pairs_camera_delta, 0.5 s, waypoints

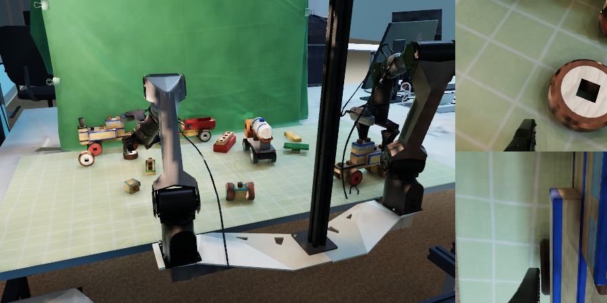R 451 -26 1139, 1 93 37, -43 -33 84, 84. L -317 -14 1285, -51 48 72, 69 -27 67, 77. Camera 499, 0 -93 -36

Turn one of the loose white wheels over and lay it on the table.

R: position x=+0 y=+0 z=+0 rotation rx=-0.1 ry=-0.1 rz=-0.1 grip=-1 | L: position x=-25 y=+22 z=+29 rotation rx=-0.4 ry=-0.4 rz=+0.0 grip=+1
